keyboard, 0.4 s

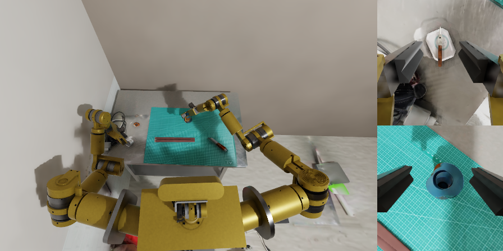R -4 1152 785, -32 83 45, 81 0 58, 77. L -406 1196 592, 20 97 11, 47 0 -88, 50. Camera 1252, 0 86 51, 100 0 0

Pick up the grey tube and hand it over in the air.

R> d32 f5 s16 k3 L> z2
